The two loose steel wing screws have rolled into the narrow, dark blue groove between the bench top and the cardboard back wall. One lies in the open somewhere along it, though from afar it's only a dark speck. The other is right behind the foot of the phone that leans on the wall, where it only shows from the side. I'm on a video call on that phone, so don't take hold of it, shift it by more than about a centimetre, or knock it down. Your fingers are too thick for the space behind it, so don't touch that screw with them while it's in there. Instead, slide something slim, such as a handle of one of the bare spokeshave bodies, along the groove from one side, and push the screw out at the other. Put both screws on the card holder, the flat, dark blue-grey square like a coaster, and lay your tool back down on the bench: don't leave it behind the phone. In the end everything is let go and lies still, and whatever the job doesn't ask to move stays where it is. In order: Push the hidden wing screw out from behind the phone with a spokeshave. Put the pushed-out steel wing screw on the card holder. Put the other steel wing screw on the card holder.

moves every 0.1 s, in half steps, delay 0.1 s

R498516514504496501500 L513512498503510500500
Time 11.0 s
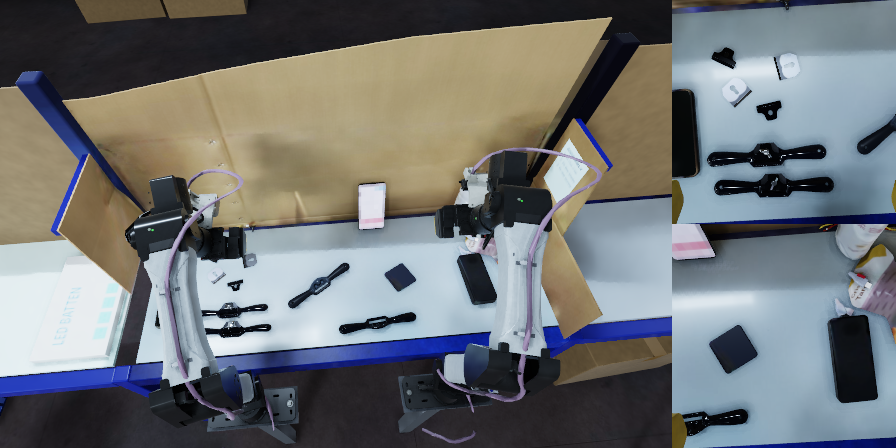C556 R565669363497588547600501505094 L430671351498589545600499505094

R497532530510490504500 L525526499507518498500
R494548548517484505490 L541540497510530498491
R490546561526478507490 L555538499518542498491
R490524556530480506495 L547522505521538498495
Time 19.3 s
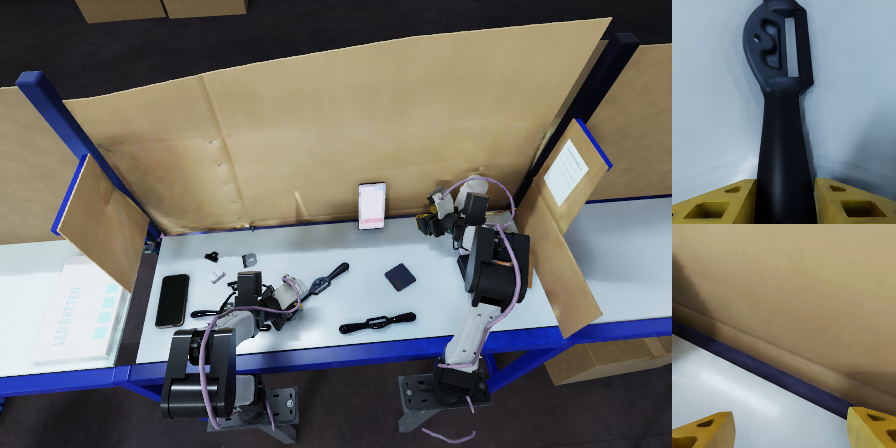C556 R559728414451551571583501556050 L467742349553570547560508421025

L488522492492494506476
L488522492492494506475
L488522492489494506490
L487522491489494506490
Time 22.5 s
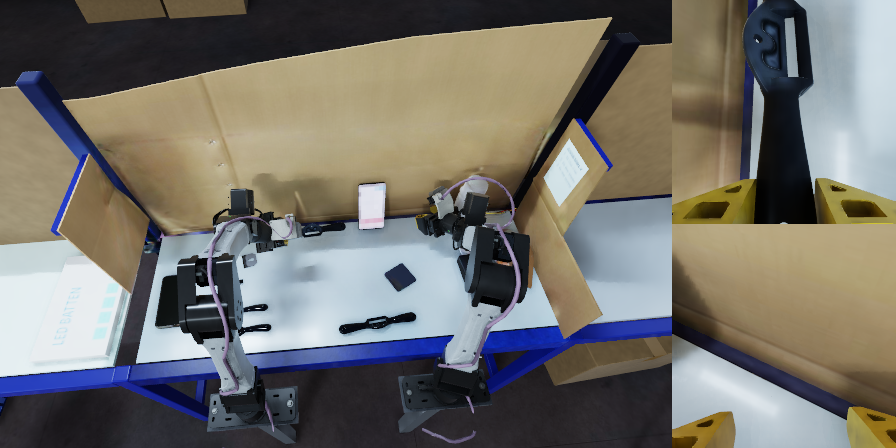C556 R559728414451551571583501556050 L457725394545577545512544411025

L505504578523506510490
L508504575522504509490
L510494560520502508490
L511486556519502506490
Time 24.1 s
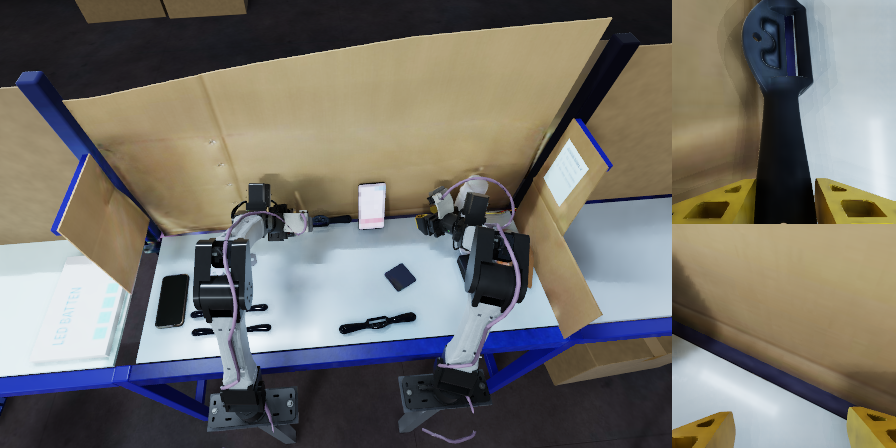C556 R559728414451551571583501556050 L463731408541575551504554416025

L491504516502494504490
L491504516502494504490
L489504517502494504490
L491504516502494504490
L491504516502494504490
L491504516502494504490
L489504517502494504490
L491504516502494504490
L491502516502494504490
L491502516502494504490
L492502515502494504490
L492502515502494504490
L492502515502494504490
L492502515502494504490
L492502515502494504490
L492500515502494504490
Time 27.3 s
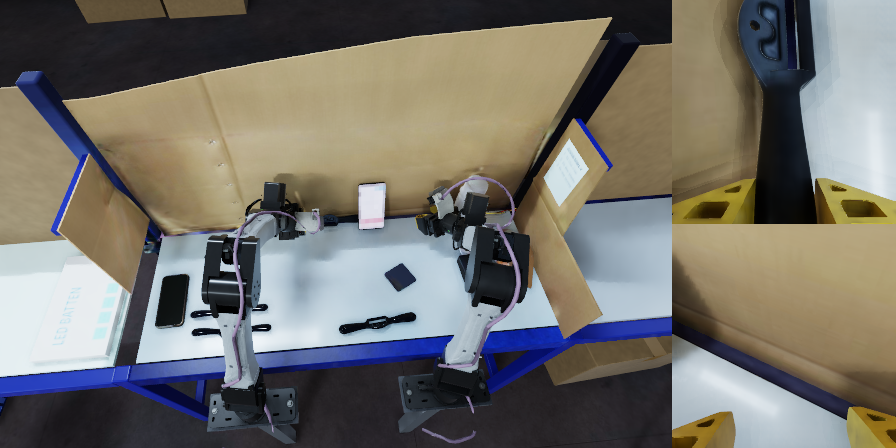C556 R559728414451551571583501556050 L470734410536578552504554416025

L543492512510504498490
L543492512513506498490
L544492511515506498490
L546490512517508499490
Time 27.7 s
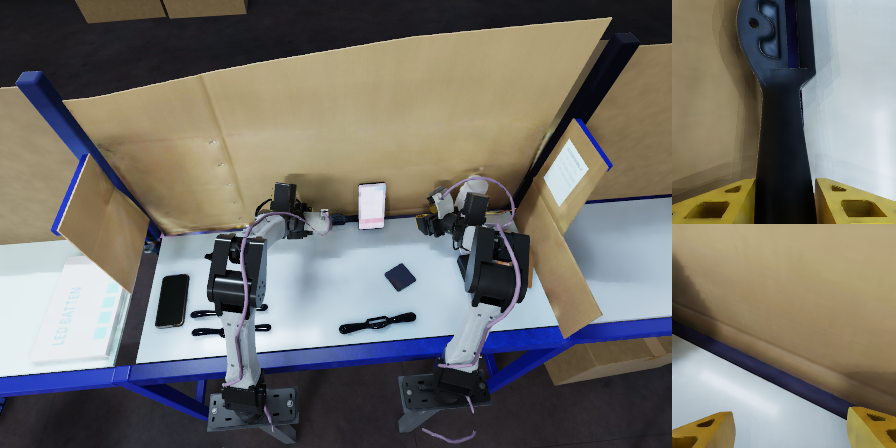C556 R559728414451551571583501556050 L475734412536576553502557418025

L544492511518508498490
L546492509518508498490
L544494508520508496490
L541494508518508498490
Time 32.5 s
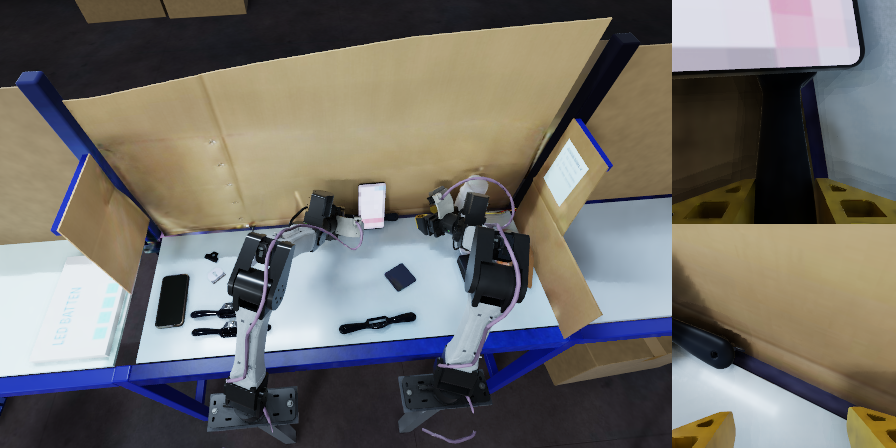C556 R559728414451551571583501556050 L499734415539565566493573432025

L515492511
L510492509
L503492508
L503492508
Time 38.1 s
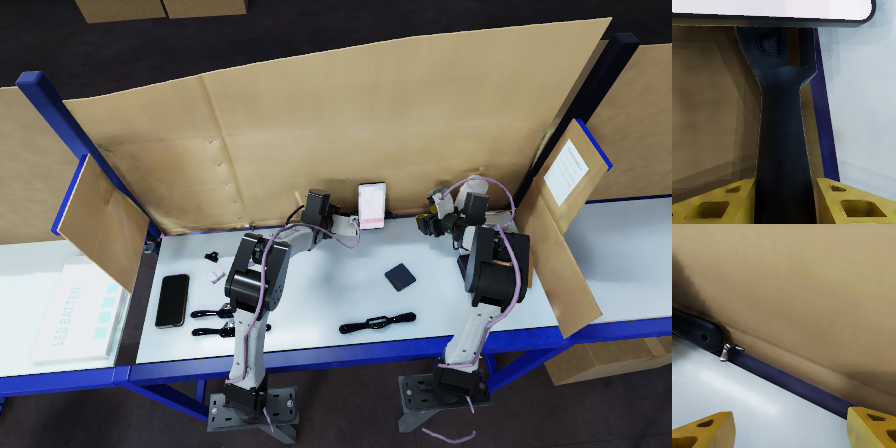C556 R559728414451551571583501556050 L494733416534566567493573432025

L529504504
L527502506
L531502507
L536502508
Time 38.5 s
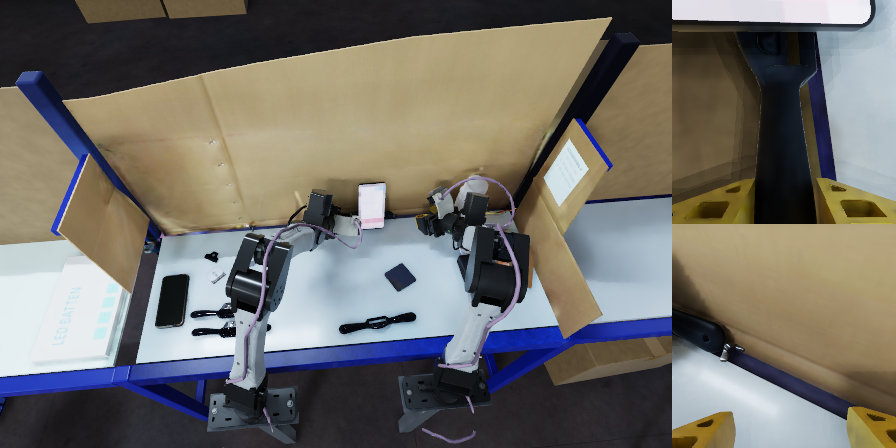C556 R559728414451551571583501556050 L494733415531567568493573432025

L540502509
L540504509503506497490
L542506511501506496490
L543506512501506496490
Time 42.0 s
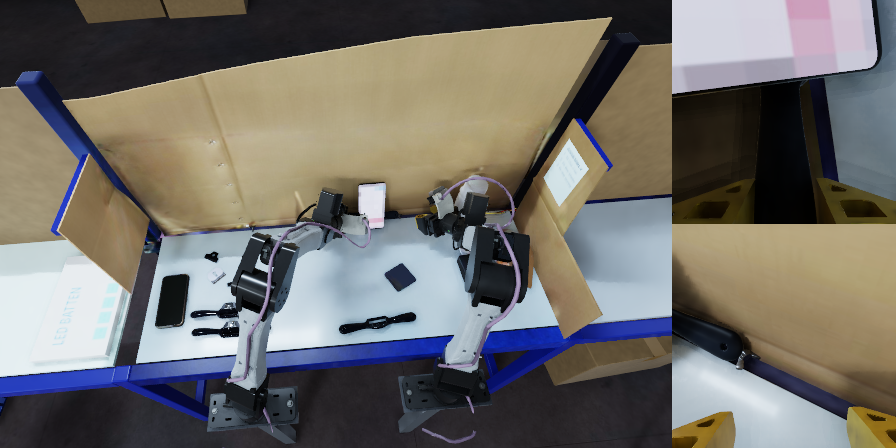C556 R559728414451551571583501556050 L499733416529568568492572431025

L543508512503506494490
L543508512503506494490
L539508511501506493490
L535508513501508493490
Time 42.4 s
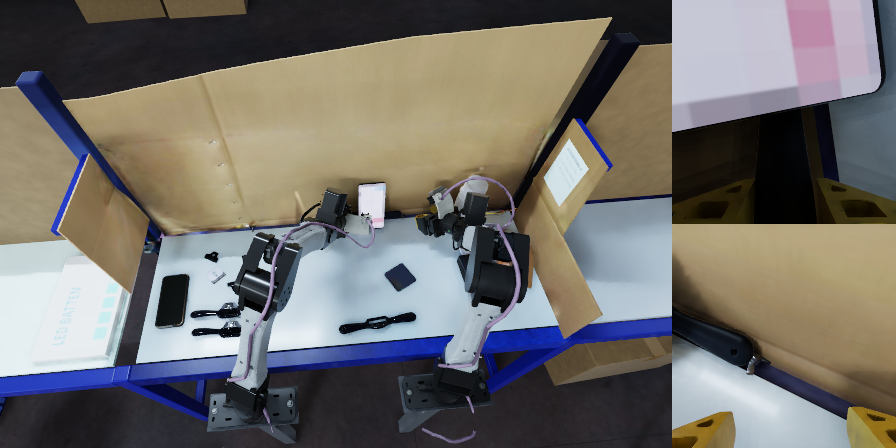C556 R559728414451551571583501556050 L501733416529567568492572432025

L530508511501508493490
L529508510501508493490
L529508510501508493490
L529508510501508493490
L529508510501508493490
L529508510501508493490
L529508510501508493490
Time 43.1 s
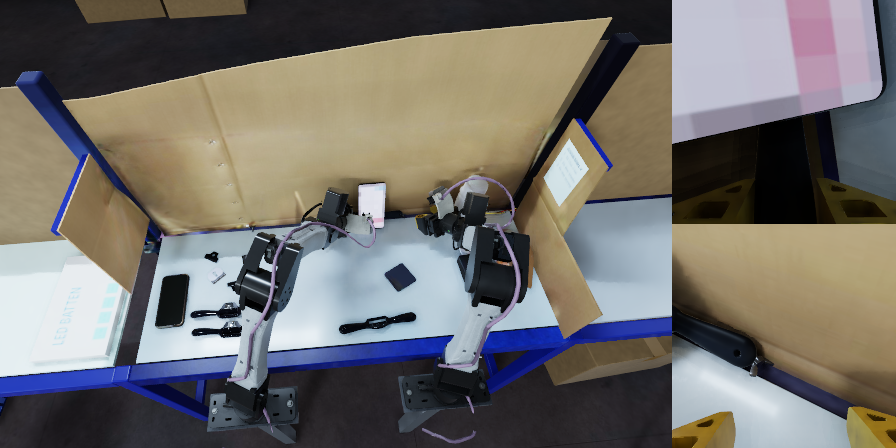C556 R559728414451551571583501556050 L502733416529568568492572431025

L524506509503506494490
L520504505503504494490
L514502502
L511500502
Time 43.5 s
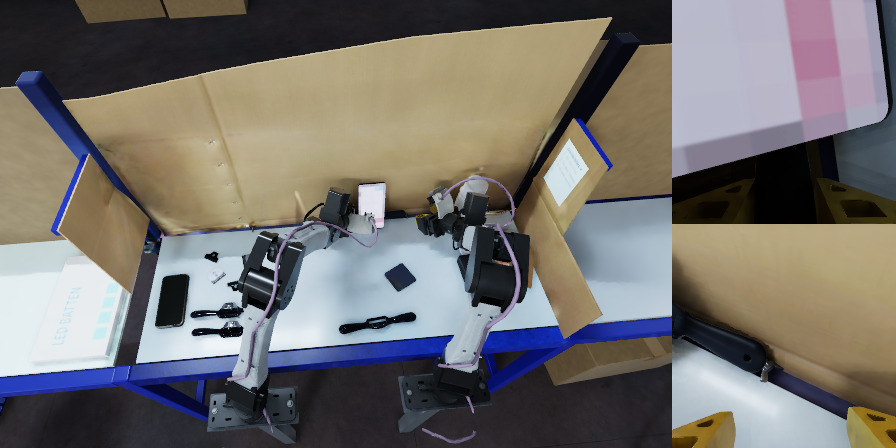C556 R559728414451551571583501556050 L504734417531567568493572431025

L509500502
L509498502
L509498502
L509498502
L509498502
L509498502
L509498502
L499498501
L484498499
L467496497
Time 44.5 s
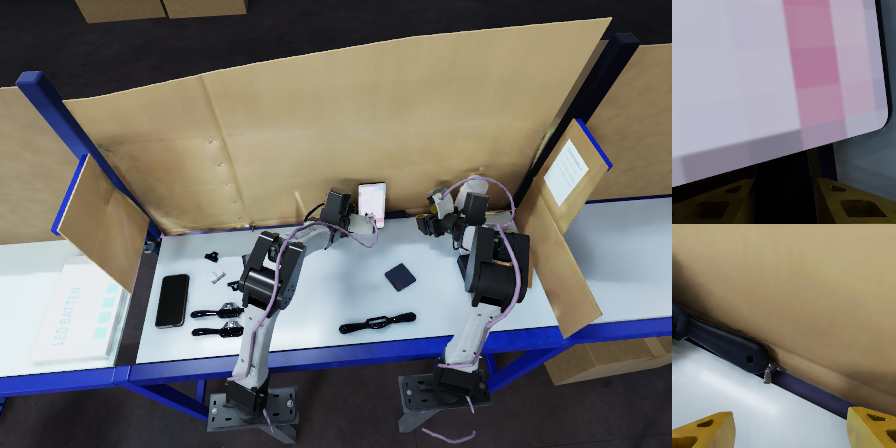C556 R559728414451551571583501556050 L504734417531567568493573432025

L459496492503502497490
L440492489
L424486488
L412478484499496504490
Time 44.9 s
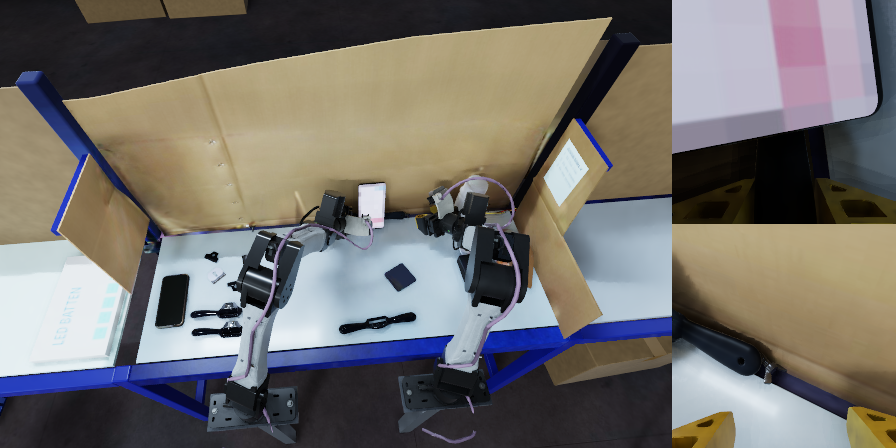C556 R559728414451551571583501556050 L502736417535565567494573432025

L407472483499494507490
R496500499500506500500 L404466483499494507490
R491500498500512500500 L403462482496494507490
R483502495500526500500 L400456479492494506490
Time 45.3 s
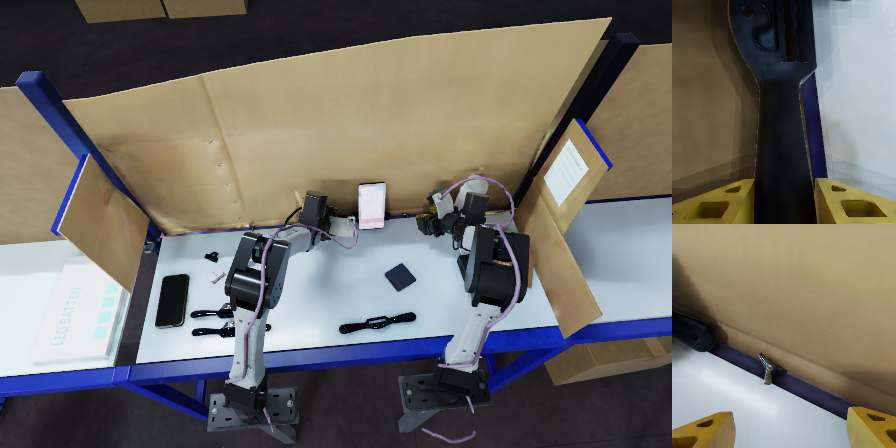C556 R559728414452551571583501555050 L490736416532567567495572431025

R480498492499536499500 L398452475489494506490
R481486497501548499500 L397444474486492503490
R487468505507554495500 L400438471486490501490
R503464511511546497500 L430442476490494499490
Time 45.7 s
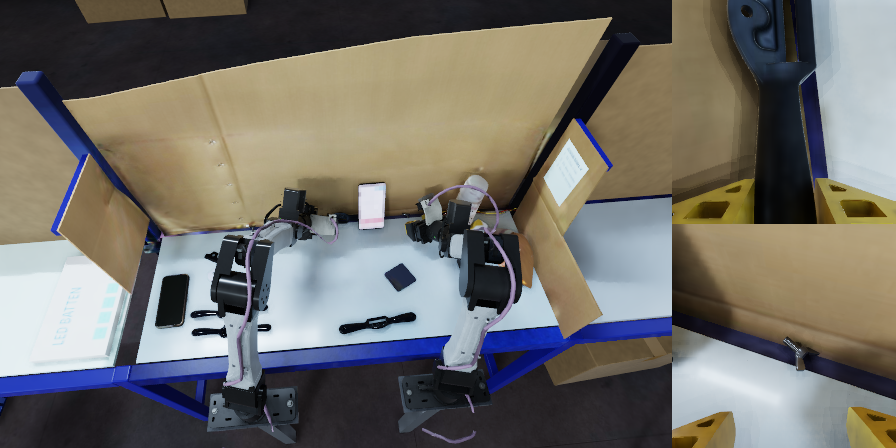C556 R552733411461556574590504544050 L474734413527573563496566425025

R508468510510548498500 L439432472490494496490
R509474508508550500500 L445420469487494494490
R509476502507544498500 L455420470488494492490
R503472503508538500500 L454412458485492487490
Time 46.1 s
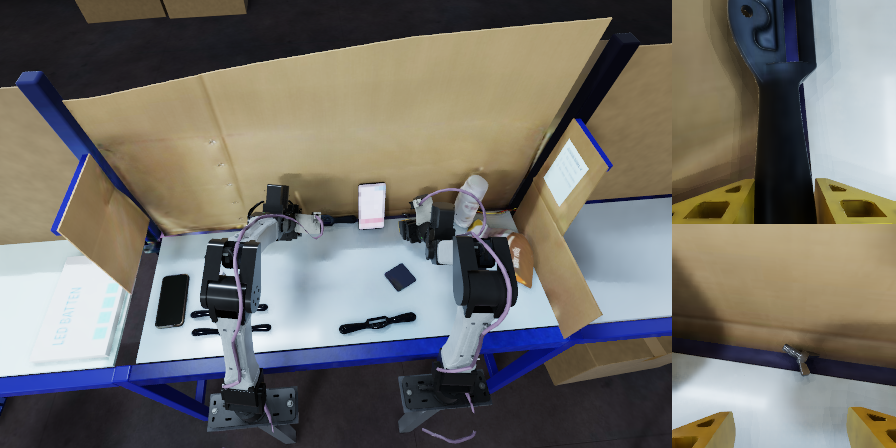C556 R548733411479557580597502525050 L462730409522580556500557418025

R510470504508538500500 L459414441482490481490
R513472504508534500500 L472426436482492481490
R514472502508524500500 L485432421481488477490
R517474502508518500500 L496438410479484473490
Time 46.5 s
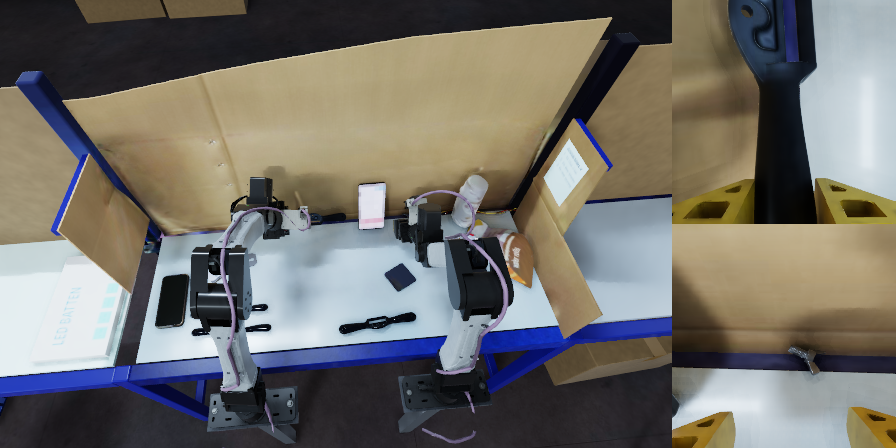C556 R547733411489557581599501513050 L456724403523583550507550414025

R517474502508512500500 L503446411482484473490
R513474501510510501500 L511462399480478471490
R510474501510508501500 L518480392479476473490
R509474502510506501500 L522490387477474471490
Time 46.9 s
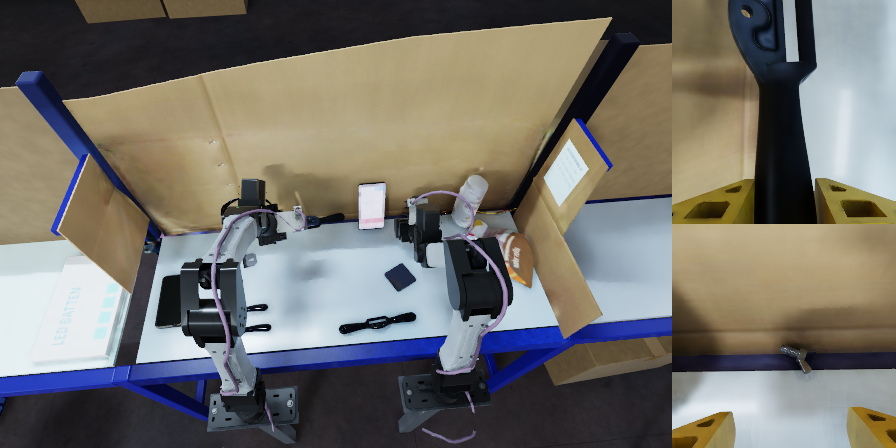C556 R548733411491557582599501510050 L456719392526585546520543412025

R509472502510506501500 L526488388479472473490
R507470504510506501500 L528484393482470473490
R507472504508506500500 L532484394485470472490
R507472504508504500500 L532488394483470471490
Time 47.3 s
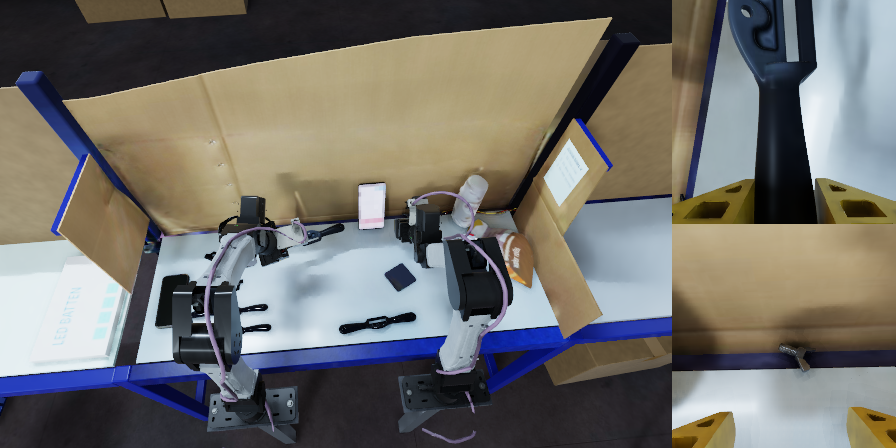C556 R548733411492557582600501510050 L459720377528586543535532412025

R507472504508504500500 L530492392482470473490
R506472503508504500500 L529494397482470473490
R506472503508504500500 L529502397482472473490
R506472503508504500500 L529512397482472475490
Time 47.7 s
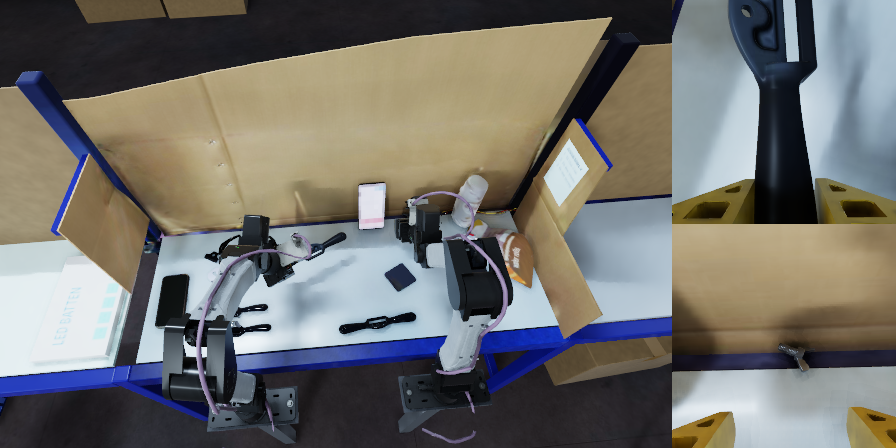C556 R548733411492557582600501510050 L462720365530586541548524416025

R507472504508504500500 L523512415485478478490
R506472503508504500500 L519526428486482482490
R506476503508504500500 L516538441489484485490
R507482501506504500500 L513548453495490487490
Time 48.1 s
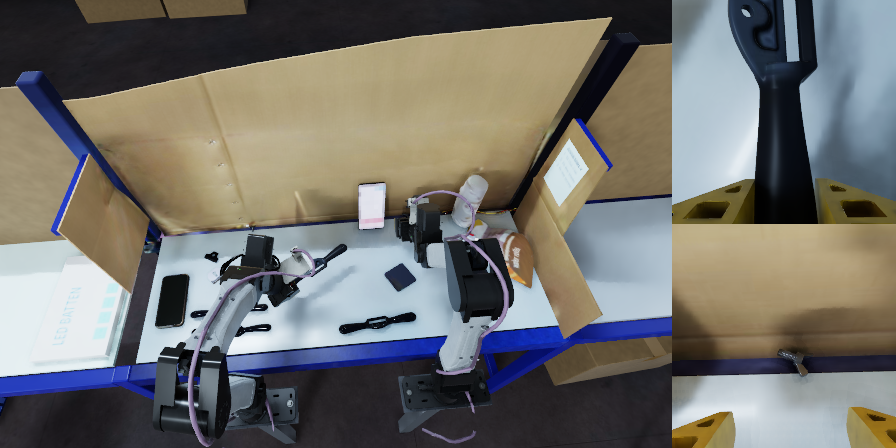C556 R549731411492556583600500509050 L465725352532587538559513420025

R506486500506504500500 L511550467498492490490
R504484501506504500500 L506540487504494493490
R504484501506504500500 L507530501507496493490
R504484501506504500500 L504520504507498493490
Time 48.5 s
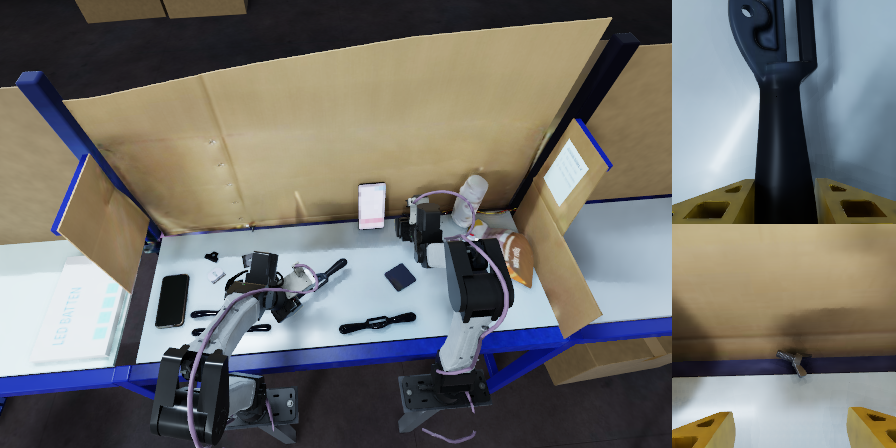C556 R549731411492556583600500509050 L466734348532587536561510421025

R504484501506504500500 L504520501505498494490
R504484501506502500500 L504520498504498496490
R504484501506502503500 L504518496
R504484501506502503500 L503518494
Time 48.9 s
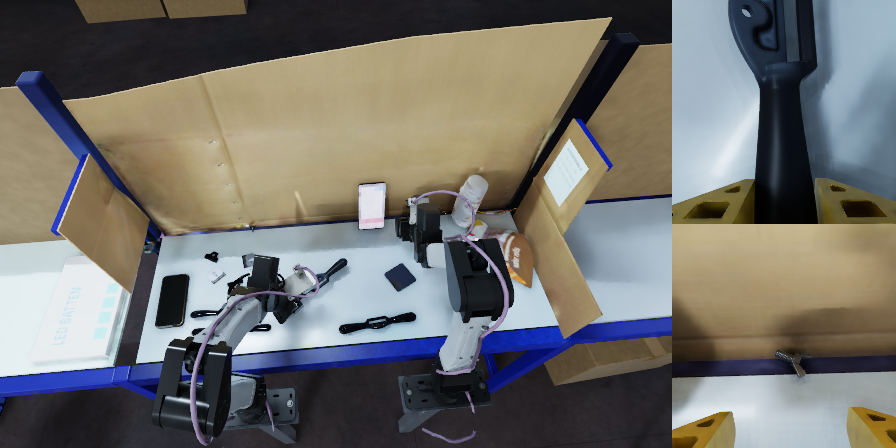C556 R549731411493556583600500509050 L466737349533587538561511422025

R504484501504502501500 L502516491
R504484501506504500500 L502516491
R504484501506504500500 L502512491
R504484501506504500500 L502514491
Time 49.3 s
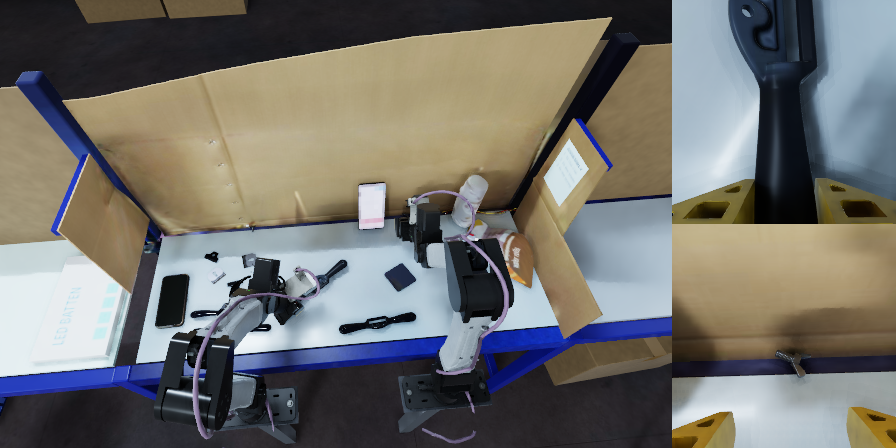C556 R549731411493556583600500509050 L466740349533586538562511422025

R504484501506502503500 L502514491
R504484501506502503500 L502512489
R503484500506502503500 L501508487
R504484501506502500500 L502504489
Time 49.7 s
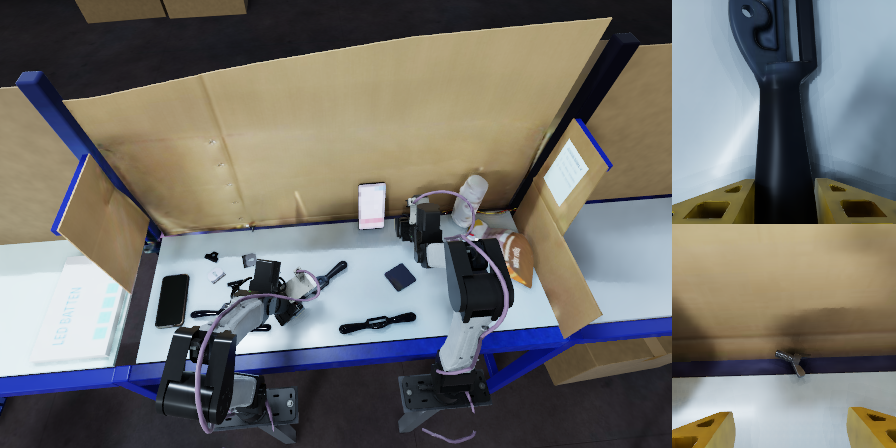C556 R549731411493556583600500509050 L466742349533586538562511422025

R504484501506504500500 L502502489
R504484501506504500500 L501504487
R504484501504502501500 L501504487
R504484501506502503500 L502504486
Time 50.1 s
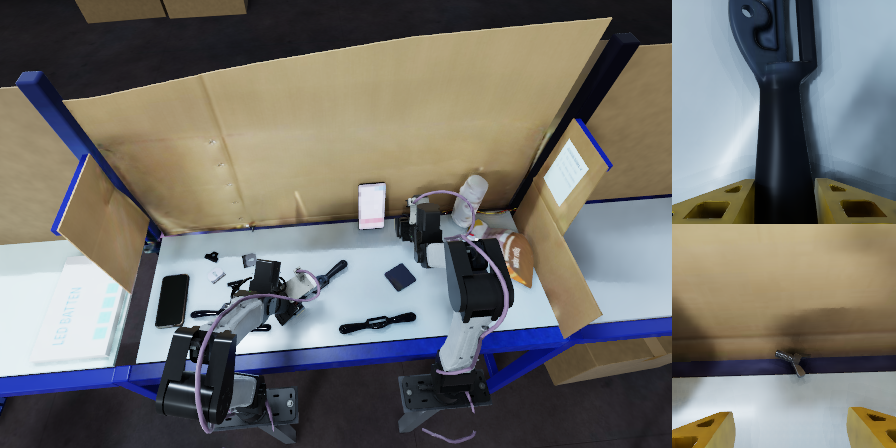C556 R549731411493556583600500509050 L466742349533586539562512422025

R504484501506502503500 L502504486
R504484501506502500500 L501504484
R504484501506504500500 L499504486
R504484501506504500500 L499504486
R504484501507502501500 L499502486
R504484501506502503500 L499502486
R504484501504502501500 L499502486
R504486501 L499504486
R504484501506504500500 L501502487
R504484501506504500500 L501502487
R504484501504502501500 L501502487
R504484501 L501502487
R504484501 L499500489
R504484501504502501500 L501502487
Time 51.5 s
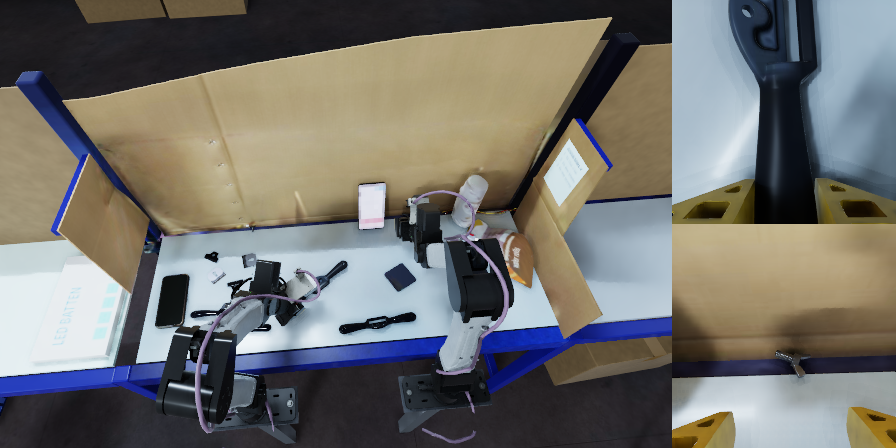C556 R549731411493556583600500509050 L466742349533586539562512422025

R504484501504502501500 L499502489
R504488501 L501502487
R503494500 L501502487
R504498498 L501502487
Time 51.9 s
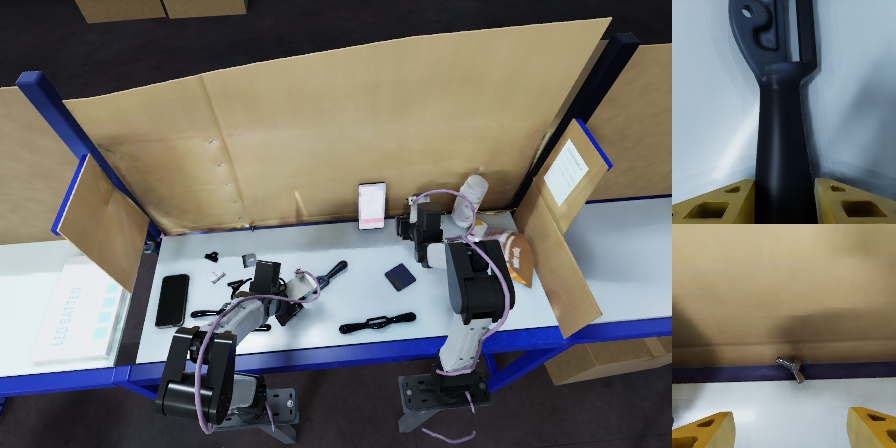C556 R549729411493554584600500509050 L466742349533586539562512422025

R504498498 L499502489
R504500498 L499502489497500497525
R504500498 L501502490497502497525
R504498498 L502502489497502497521
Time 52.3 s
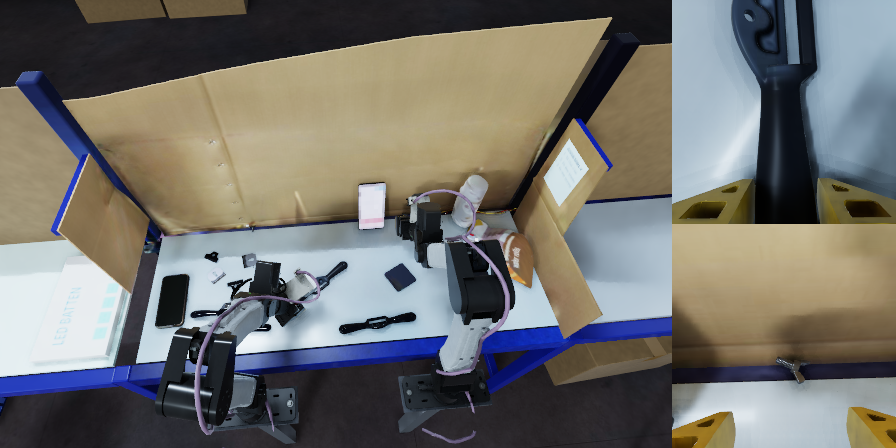C556 R549729411493554584600500509050 L467741349534585540562512422048

R504498498 L499504486
R504500498 L497506486
R504498498 L497506486
R504498498 L497490486
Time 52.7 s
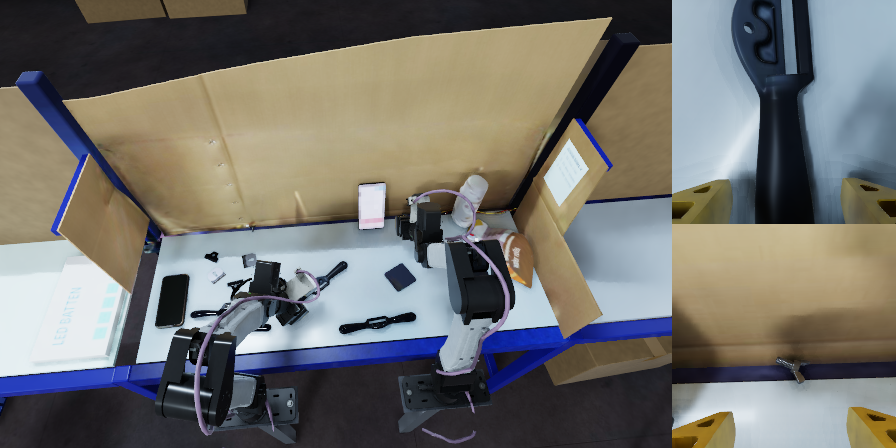C556 R549729411493554584600500509050 L467741349535585540561511422049

R504498498 L497472486
R504500498 L495448487
R504500498 L494428492
L487424502496492499500
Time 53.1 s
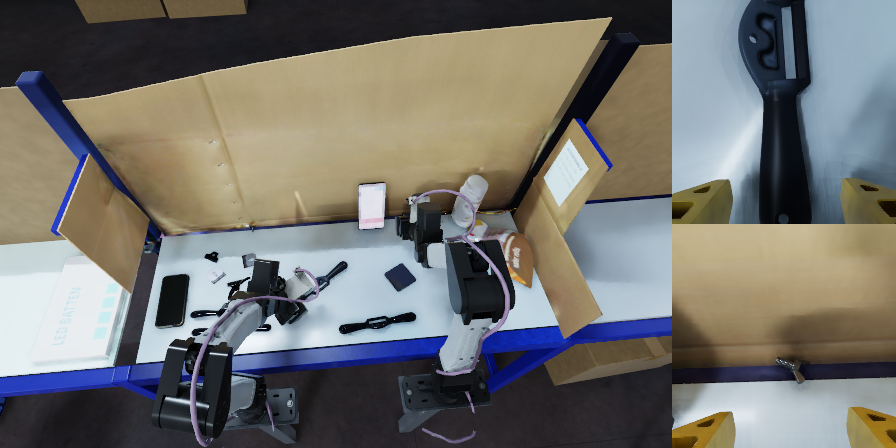C556 R549729411493554584600500509050 L467734350536584542561513422049

L479434505497486497500
L464454516497472494500
L453464530500464492500
L447464546505456488500
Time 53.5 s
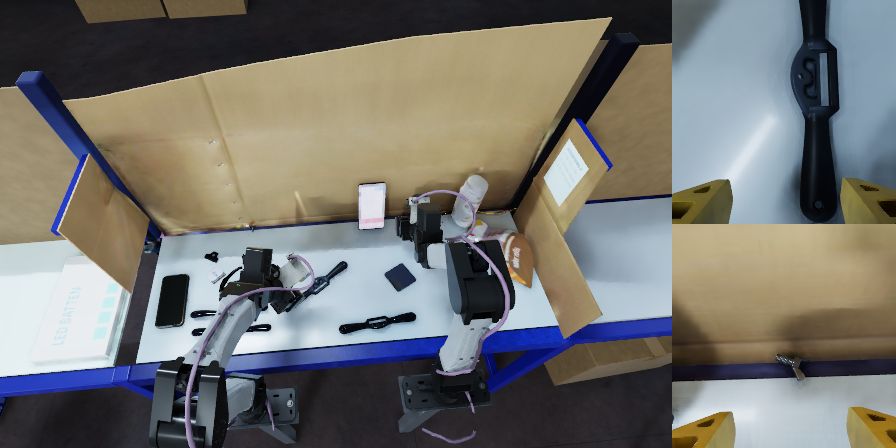C556 R549730411493555583600500509050 L465725353534581547567514427049

R500496503 L445460558512454487500
R500496503 L444456568515452487500
L441456576518450486500
L434466581519450488500
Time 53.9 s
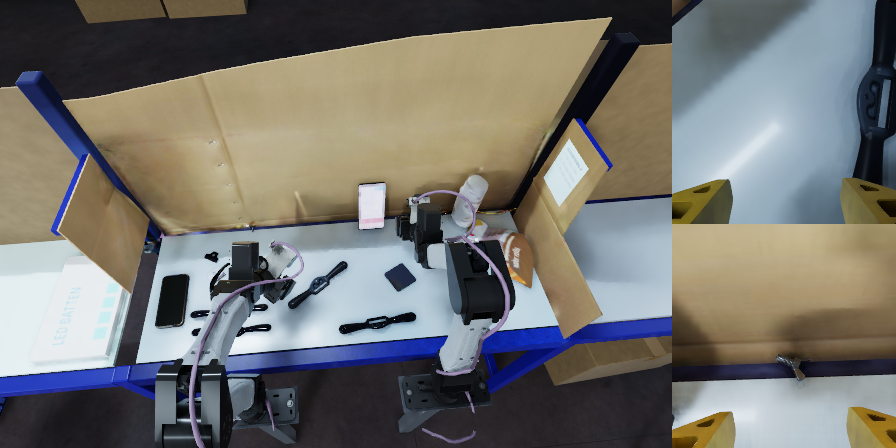C556 R549730411493554584600500508050 L458720361529576558582511444049

L429476584519448488500
L443484562515460492500
L442492561517462494500
L437496567518460495500
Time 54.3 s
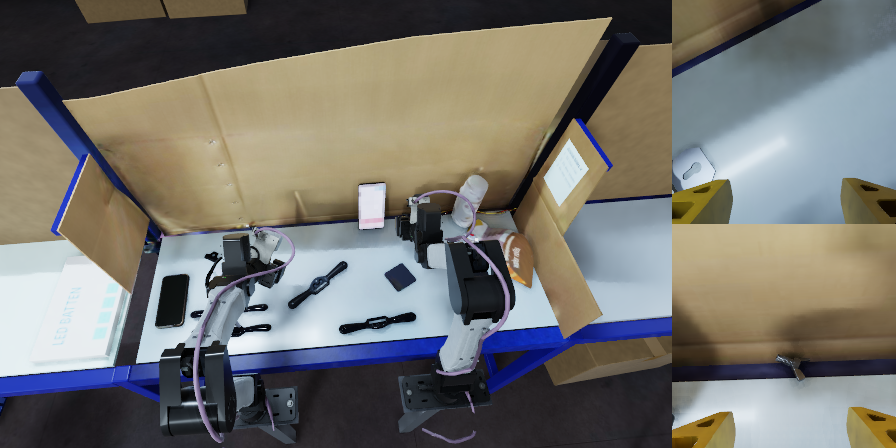C556 R549730411493554584600500508050 L450718371521569570593508465049

L439504558515464495500
L433512558514462494500
L429512563517458494500
L435512554514462494500
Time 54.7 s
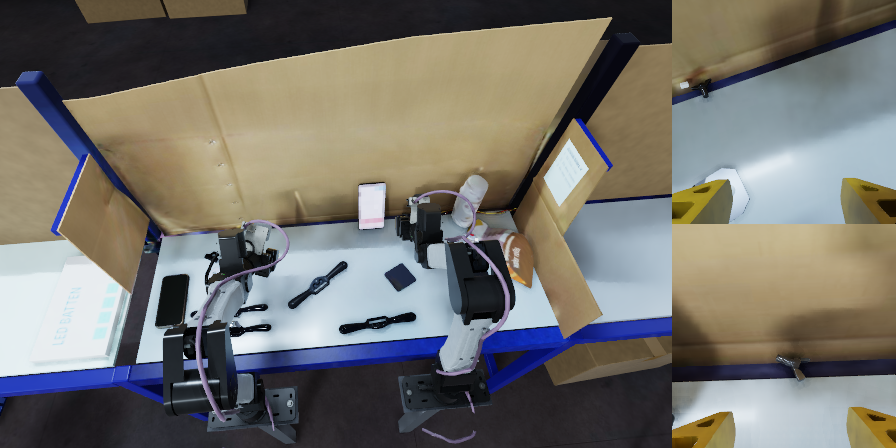C556 R549730411493554584600501508050 L443720379513564576597506478049

L433516555514462494500
L432510560517462494500
L436506555514464497500
L444504555513470498500
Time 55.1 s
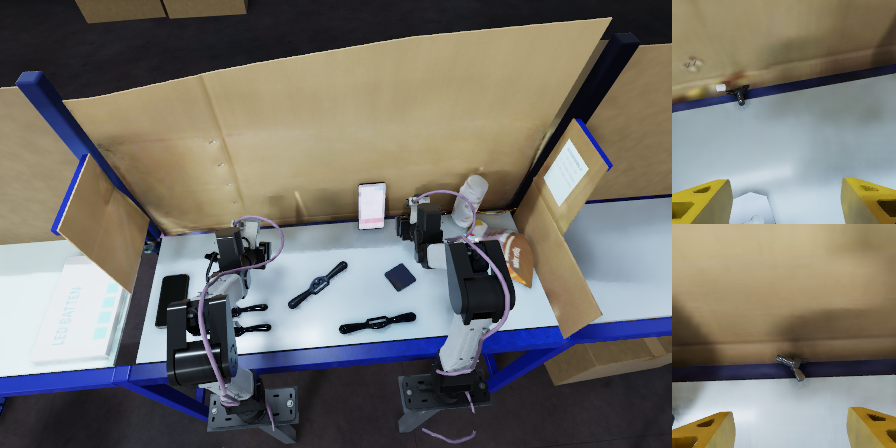C556 R549730411493554584600501508050 L435726387503560580600500496049

L452494556516476501500
L457496553514478502500
L460500544509480502500
L466498531506484503500
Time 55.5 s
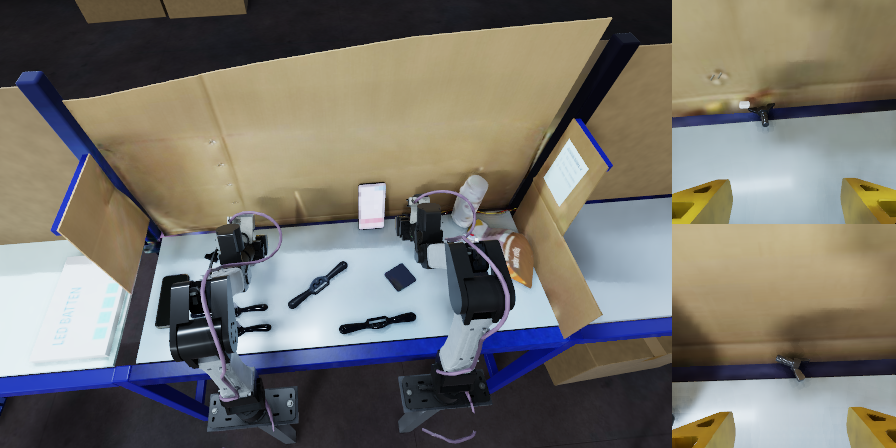C556 R549730411493554584600501508050 L432728393499557582600499502049

L470496530506488503500
L474500525504490504500
L474506522502490504500
L474508522502490504500
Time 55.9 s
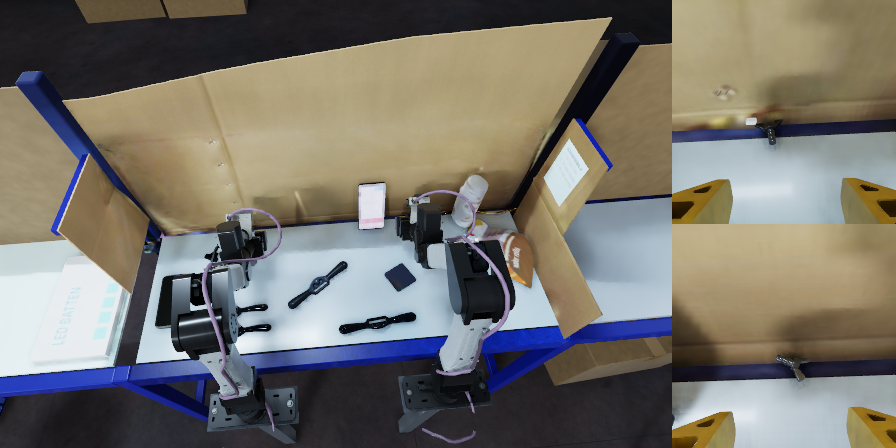C556 R549730411493554584600501508050 L431728397497555584600498504049

L476508524502490504500
L476506524502490504500
L477504517502490504500
L478500512500492506500
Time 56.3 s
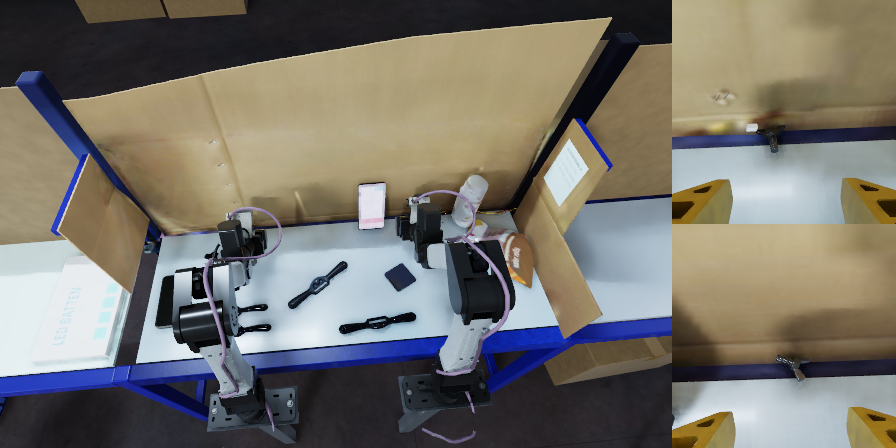C556 R549730411493554584600501508050 L430730399497555584600498505049

L481498509500492506500
L479500508499492504500
L479500508499492504500
L480500507499492504500
L480502507499492504500
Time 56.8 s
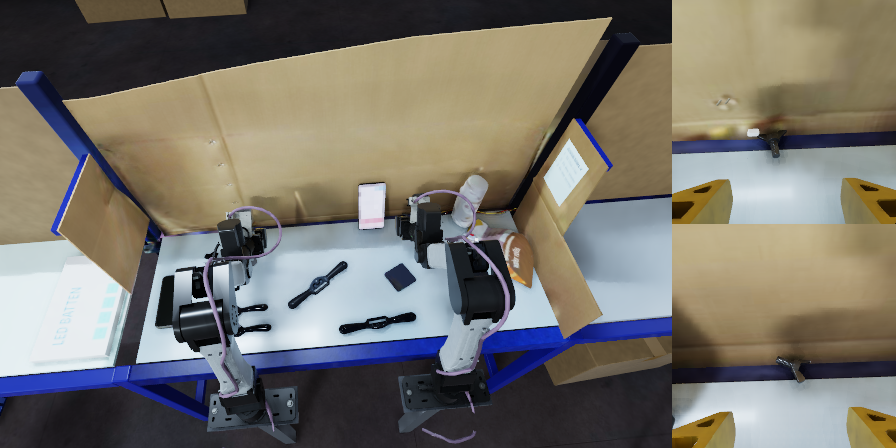C556 R549729411493554584600501508050 L430729399497554584600498505049

L480504507499492504500
L480504507499492504500
L480504507499492504500
L480502507499492504500
L480504507499492504500
L483502504499494504500
L485502502499494504500
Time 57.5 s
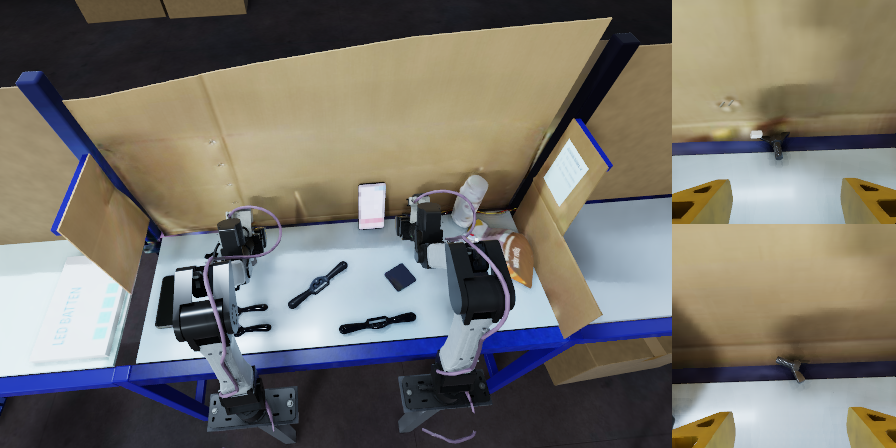C556 R549729411493554584600501508050 L430729400496554584600498506049

L486502503500494503500
L486502503500494503500
L486502503500494503500
L487502502497494503500
L487504502497494503500
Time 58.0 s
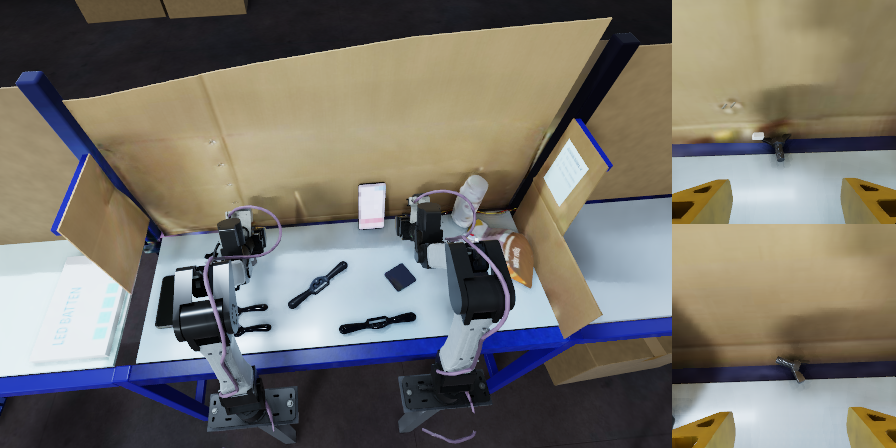C556 R549729411493554584600501508050 L429729400495554584600499507049

L487504502
L487504502
L487504502
L487504502
L487504502
L487504502
L489504501
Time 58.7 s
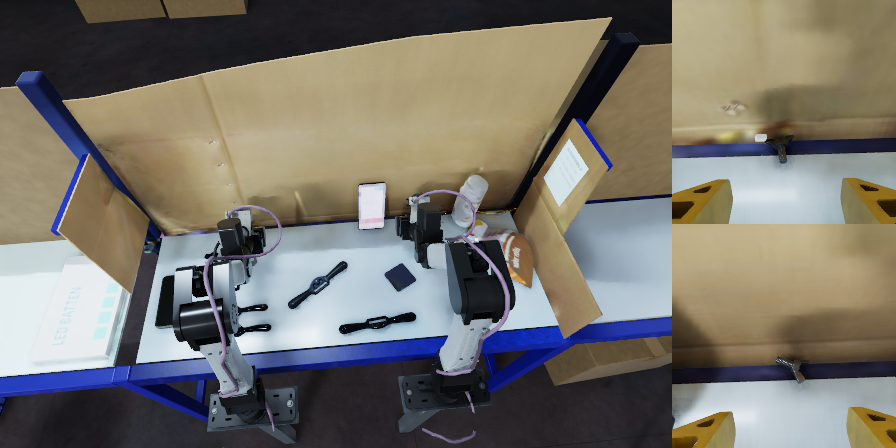C556 R549729411493554584600501508050 L429729400494553584600499507049

L491506498
L496506496
L497506497
L497506497
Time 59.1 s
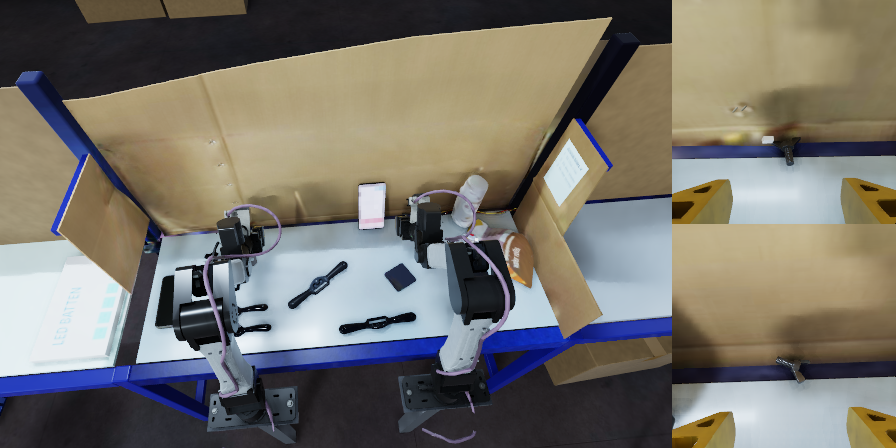C556 R549729411493554584600501508050 L428729400493554584600500509049

L499504499
R499510513 L499504499
R501520525 L499504499
R499536543 L499504499
R501560547 L499504499
R500564530493500499500 L500504497
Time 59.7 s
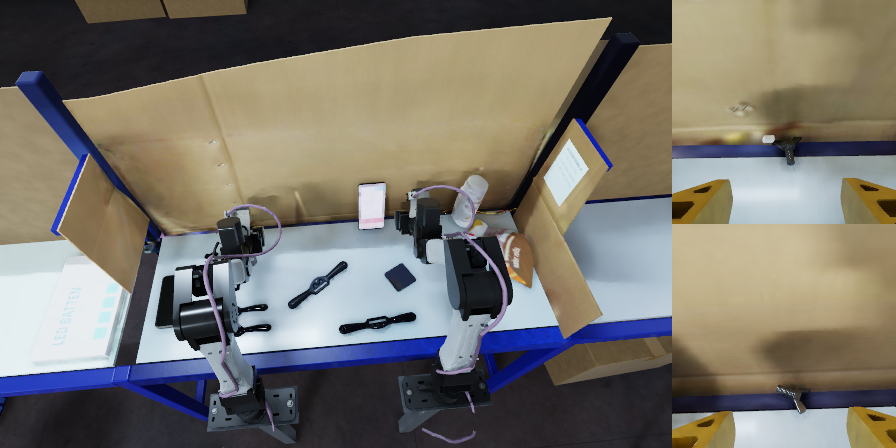C556 R548729418492551586600501508050 L428729400492554584600500509049

R503562524493502499500
R504552522
R504548522
R503552514
